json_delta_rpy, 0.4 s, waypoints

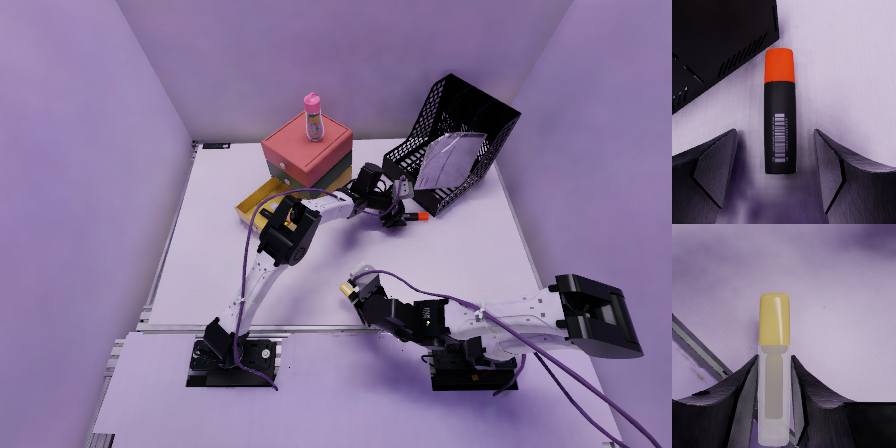R 122 -16 79, 62 57 -54, 67 -74 0, 25. L 421 -178 19, 1 -92 -40, -100 0 -2, 63. Camera -127 20 854, 52 2 -85, 0 -100 -2

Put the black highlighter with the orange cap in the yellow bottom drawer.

{"right": {"position": {"x": 0.0, "y": -0.3, "z": -0.3}, "rotation": {"roll": -0.1, "pitch": 0.0, "yaw": 0.0}, "grip": 0.00}, "left": {"position": {"x": -2.6, "y": -0.2, "z": -16.5}, "rotation": {"roll": 1.6, "pitch": 2.0, "yaw": 1.6}, "grip": 0.12}}
